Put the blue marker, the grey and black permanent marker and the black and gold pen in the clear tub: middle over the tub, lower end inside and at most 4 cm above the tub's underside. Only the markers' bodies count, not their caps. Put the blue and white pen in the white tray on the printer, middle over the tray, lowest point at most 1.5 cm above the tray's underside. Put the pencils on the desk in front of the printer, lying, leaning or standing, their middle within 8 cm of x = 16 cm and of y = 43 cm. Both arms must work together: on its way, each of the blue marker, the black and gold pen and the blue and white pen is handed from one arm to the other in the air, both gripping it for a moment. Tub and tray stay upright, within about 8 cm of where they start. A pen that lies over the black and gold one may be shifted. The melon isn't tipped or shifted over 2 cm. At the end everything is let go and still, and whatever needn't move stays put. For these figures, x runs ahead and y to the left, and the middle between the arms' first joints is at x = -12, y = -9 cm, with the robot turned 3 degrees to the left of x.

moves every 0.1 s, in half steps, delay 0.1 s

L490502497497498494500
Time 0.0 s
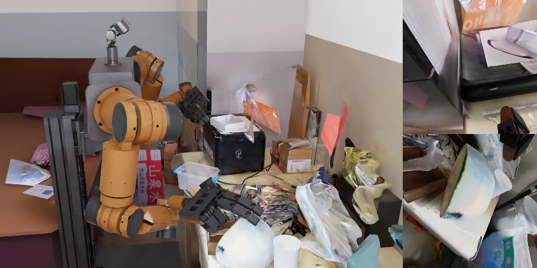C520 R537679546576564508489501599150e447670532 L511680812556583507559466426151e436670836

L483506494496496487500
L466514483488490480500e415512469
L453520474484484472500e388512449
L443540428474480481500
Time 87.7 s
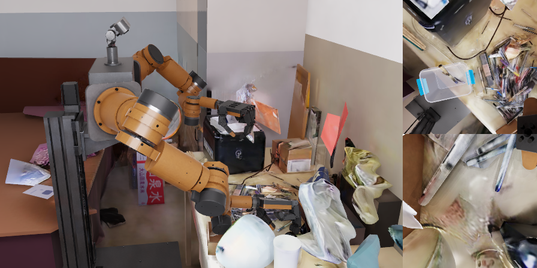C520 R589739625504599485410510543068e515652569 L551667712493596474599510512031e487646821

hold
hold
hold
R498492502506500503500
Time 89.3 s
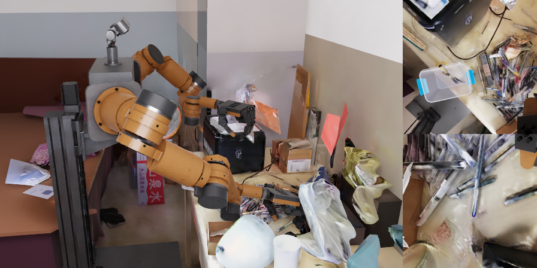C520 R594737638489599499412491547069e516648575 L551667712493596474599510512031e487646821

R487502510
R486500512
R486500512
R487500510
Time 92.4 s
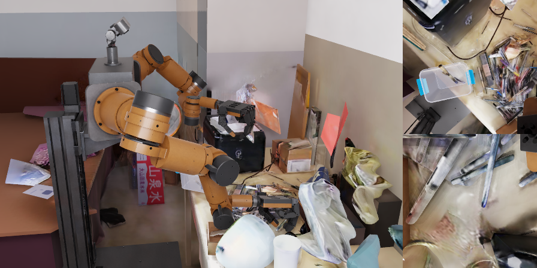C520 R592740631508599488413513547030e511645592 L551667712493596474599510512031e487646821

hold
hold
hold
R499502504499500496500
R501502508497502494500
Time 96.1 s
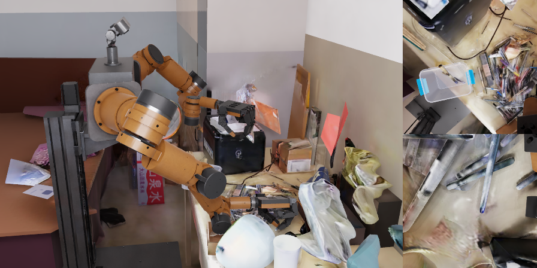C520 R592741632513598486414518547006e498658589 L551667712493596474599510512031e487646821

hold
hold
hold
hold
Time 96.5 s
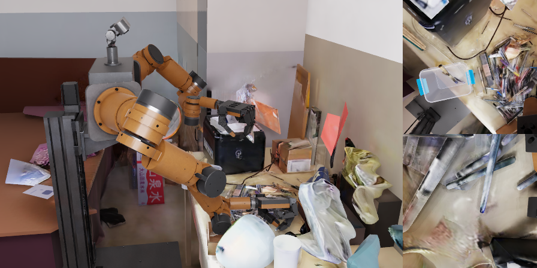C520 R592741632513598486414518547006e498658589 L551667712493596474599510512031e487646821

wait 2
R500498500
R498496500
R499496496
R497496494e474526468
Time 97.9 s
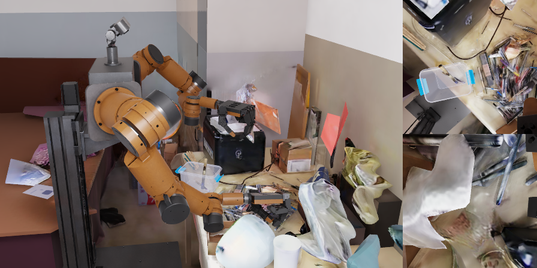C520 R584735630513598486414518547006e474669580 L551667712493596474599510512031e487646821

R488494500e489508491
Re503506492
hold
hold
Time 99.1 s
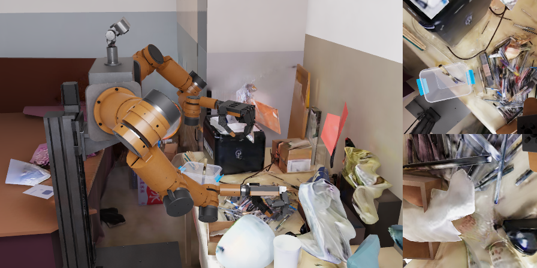C520 R584728631513597482421522558024e477665587 L551667712493596474599510512031e487646821

R501496504
hold
hold
hold
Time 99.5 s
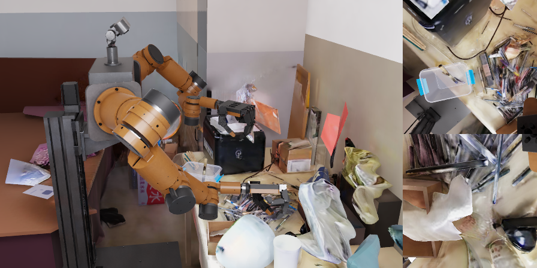C520 R584726632513597480423522560024e479663589 L551667712493596474599510512031e487646821

R500502502e504498501
R499506508e512496504
R500508516502498500500e520492505
R501508522504496501500e523490507
R499510522e531484510
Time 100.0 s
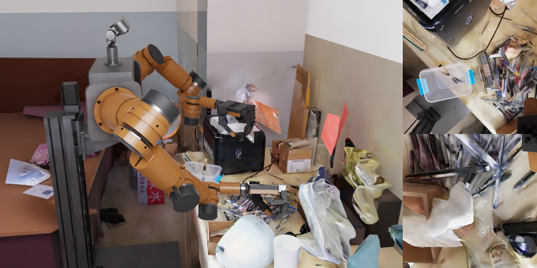C520 R584728635513598482422521559024e482662590 L551667712493596474599510512031e487646821

R499512520502498500500e539480511
R504506519502496500500e541478511
R502506512e545472512
R499506506e547468514
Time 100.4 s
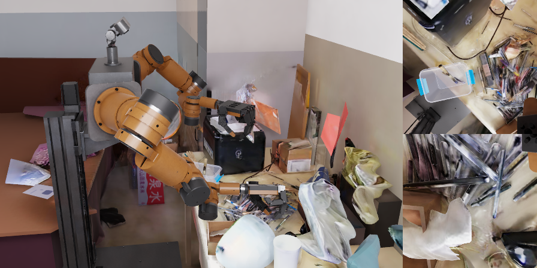C520 R584731639512598484421519558024e490657593 L551667712493596474599510512031e487646821

R502500500e543468514
R503494494e547464510
R502494486498498500500e548464506
R504490482496498499500e541464507
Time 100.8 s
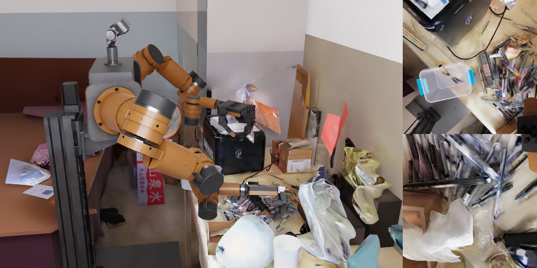C520 R583731638512598484421519558023e500650596 L551667712493596474599510512031e487646821

R505486478496500497500e531466510
R503484478e525470509
R502486482496502497500e519476507
R504490486e511486506
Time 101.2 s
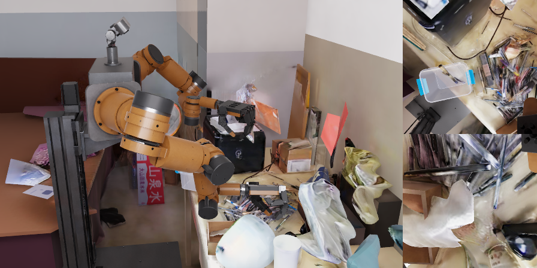C520 R584728633513597482421522558023e508643597 L551667712493596474599510512031e487646821

R501494492e510488501
R501496496e506494499
hold
hold
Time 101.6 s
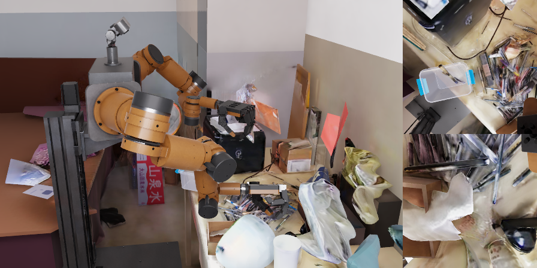C520 R584727632514597481422523558023e509641598 L551667712493596474599510512031e487646821

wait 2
R502512498502494502500
R504522499504490503500
R509532495502488502500
R510542497501484504500e508532455
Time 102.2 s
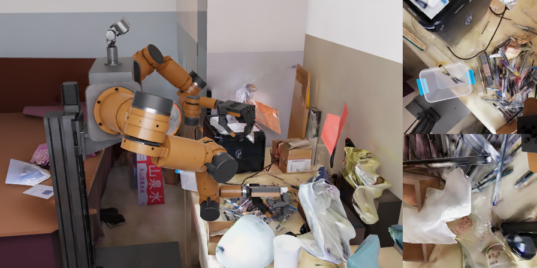C520 R585730632514598484418520554023e510642596 L551667712493596474599510512031e487646821

R518536498502486502500e504536452
R525534495504490503500
R516522500502492500500
R508514497
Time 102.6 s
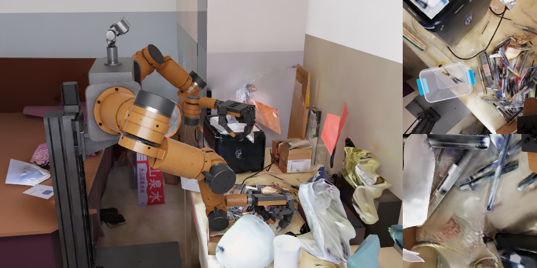C520 R589738632513598487413518546024e510648589 L551667712493596474599510512031e487646821

R504508501
Re493510491
Re497508492
hold
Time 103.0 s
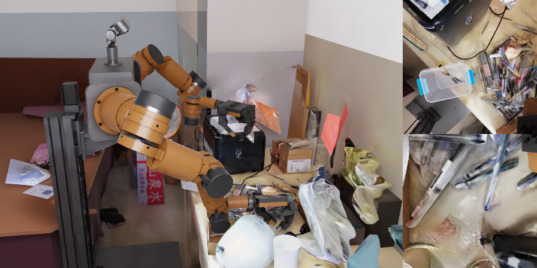C520 R590739632514598487412518545024e508651588 L551667712493596474599510512031e487646821

hold
hold
Re499486526
Re493474552
R502496502e480476558
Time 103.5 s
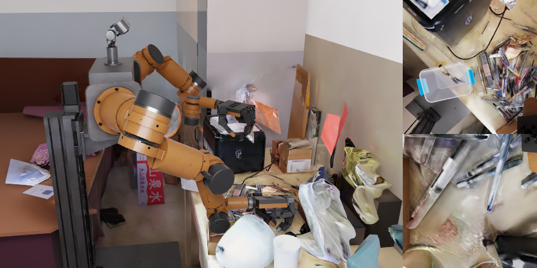C520 R589740632513598488413517546024e507650590 L551667712493596474599510512031e487646821

R501496504e476486547
R501496504
hold
hold
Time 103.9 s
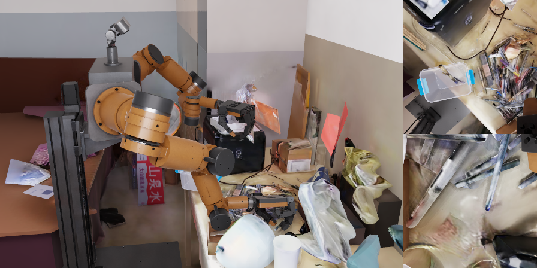C520 R590739632514598487413518545024e504647598 L551667712493596474599510512031e487646821

hold
R502504500498500498500
R504506499499500496500
R500508498
R500508498500498498500e496524469
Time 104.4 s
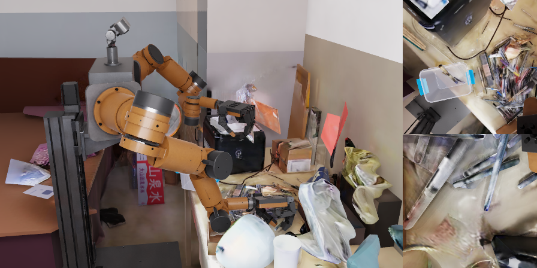C520 R590740632515598487413520545024e502650597 L551667712493596474599510512031e487646821

R500506500e500522468
R501506494
R502502498
R504502497
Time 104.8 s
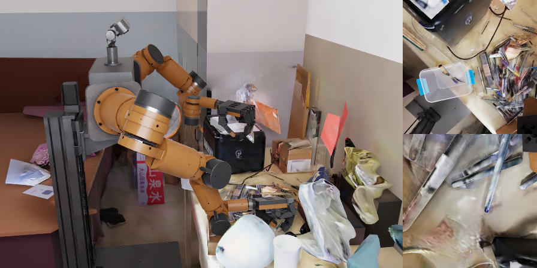C520 R590741632516598487413520544023e502653592 L551667712493596474599510512031e487646821

R507500495
R509500493e505510480
R511500491e503514474
R512502487
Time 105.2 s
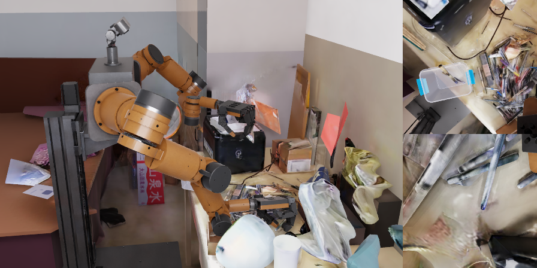C520 R592741631517598487412521544023e502654590 L551667712493596474599510512031e487646821

R509502493
R507500495
R503500496
Re497506494
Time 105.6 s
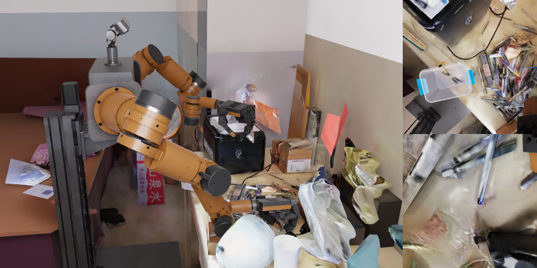C520 R594741630516598487413520544023e503655588 L551667712493596474599510512031e487646821

hold
hold
hold
hold
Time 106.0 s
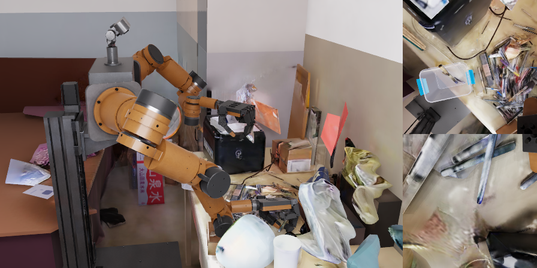C520 R594741630516598487413521544023e503656587 L551667712493596474599510512031e487646821

R500502500500500500493
R500502500500500500493
R500502500500500500492
R500502500500500500494e485516492
Re483516492
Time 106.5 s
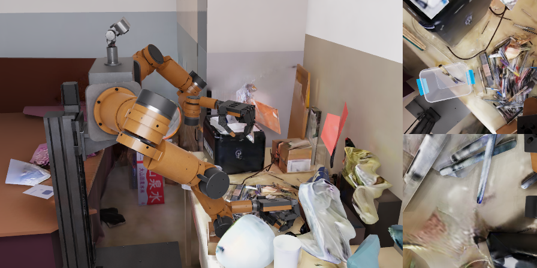C520 R594741630516598487413521544007e501657587 L551667712493596474599510512031e487646821

R500504498
hold
hold
hold
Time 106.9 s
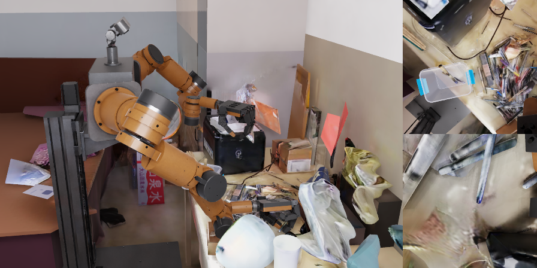C520 R594742629516598487413521544010e499659586 L551667712493596474599510512031e487646821

hold
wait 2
Re512484520
Re515470542
Re500476544
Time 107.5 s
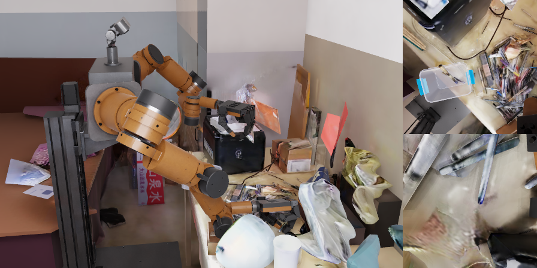C520 R594742629516598488413520545009e500657588 L551667712493596474599510512031e487646821

R501496504
R499498504
hold
hold
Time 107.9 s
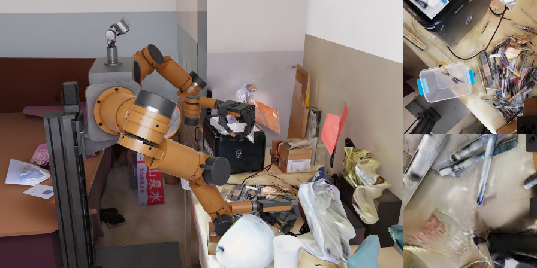C520 R594742630516598487413521544010e500655593 L551667712493596474599510512031e487646821

hold
R500498500
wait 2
R500498500
R500496500e514496488
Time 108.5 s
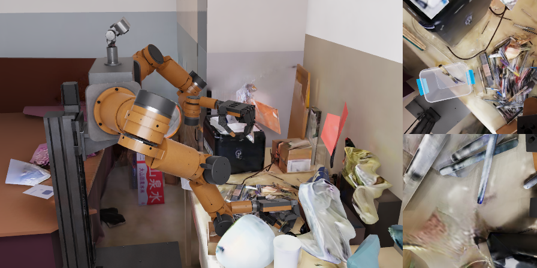C520 R594742630516598487413521544010e501654593 L551667712493596474599510512031e487646821

R500496500e514498484
R501498496
R498496498
R493490495
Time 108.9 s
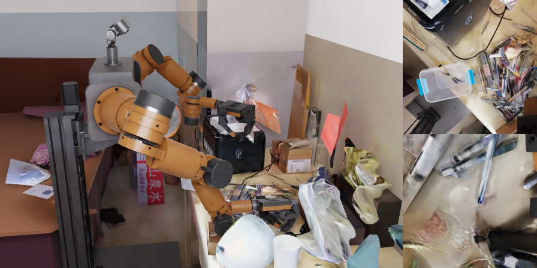C520 R594741630516598487413520544010e504652592 L551667712493596474599510512031e487646821

R489488492
R482486496e532478490
R474484501e532480484
R478490497
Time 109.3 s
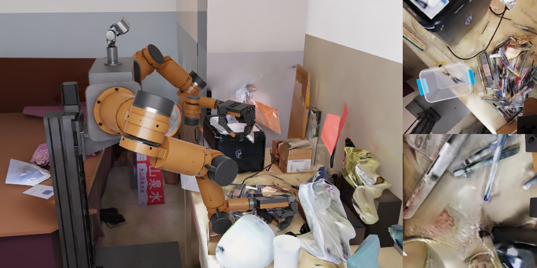C520 R590738629517598487412521544010e509647592 L551667712493596474599510512031e487646821

R484494500
R492496501
Re504504488
Re504506488
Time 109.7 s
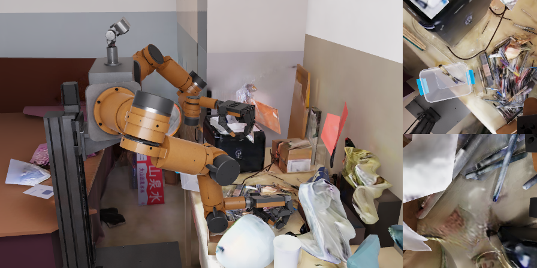C520 R587736629516598487413521544010e511645592 L551667712493596474599510512031e487646821

hold
hold
hold
R490488501
R479478503
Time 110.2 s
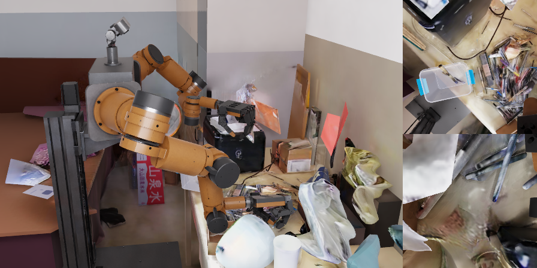C520 R586736629516598487413521544010e512645590 L551667712493596474599510512031e487646821

R469466508
R461456509e529476482
R461450523503494492500e521492475
R463448534506492487500 Le511484506
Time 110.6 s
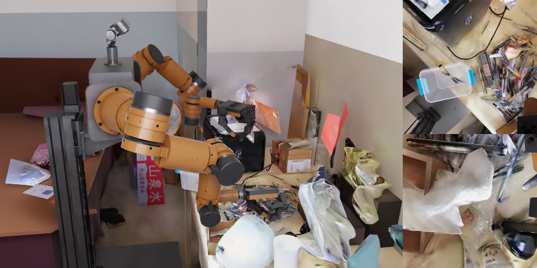C520 R579727631519597487412522543010e517639590 L551667712493596474599510512031e487645821

R457436549505486480500 Le513482506
R453424564507480475500e492506503
R454428575507478475500e486514500
R456434577509478475500
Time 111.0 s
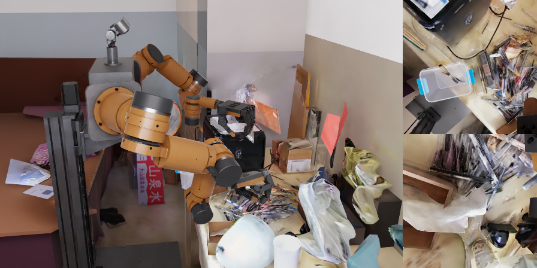C520 R570712644536593495413535533010e516640591 L551667712493596474599510512031e489643821

R456440587509476475500
R458448593509476475500 Le509486505
R457450595511476475500e458528515 L499510496e506490501
R457454597509476475500e455532508 L499518494
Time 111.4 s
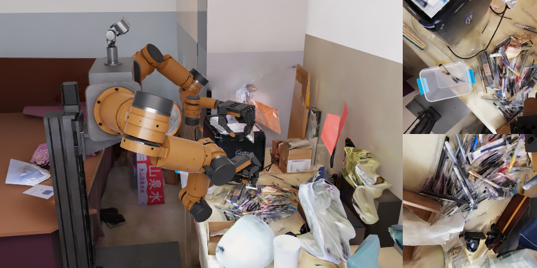C520 R561699663553584510416551521010e508642597 L551668712493596473599511512031e489642822

R465460584509480479500 L497530490498502500500
R466462576509482481500 L496538485
R474472557506486485500 L497534490
R481480540503490490500e475522493 L497524492
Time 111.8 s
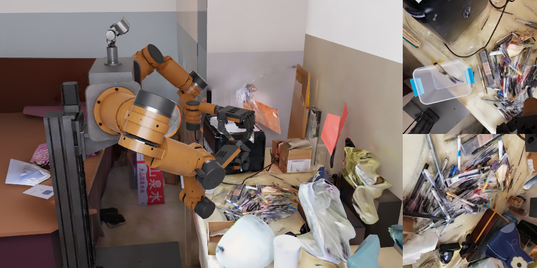C520 R553690681563573524423562512010e499648599 L551674709493596473599510511031e487645820

R489490519503494496500e489514491 L499512496
hold
hold
hold
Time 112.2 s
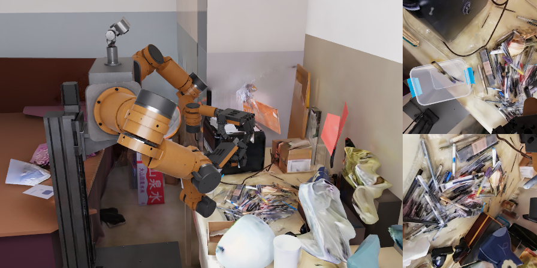C520 R551688685564571528424564510010e496650599 L550677709493596473599510511031e486647819

hold
L500504498
L501508496
L499516492
L499524490
L499528490
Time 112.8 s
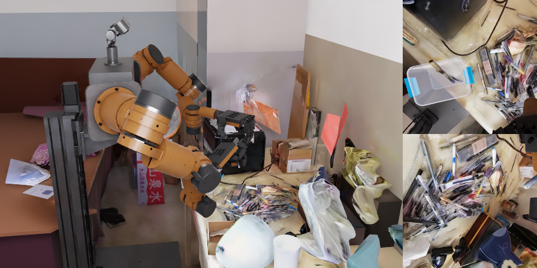C520 R551688685564571528424564510010e496650599 L550679707493596473599510511031e485648818

L498530488
L497524490
L499518494
L500508498
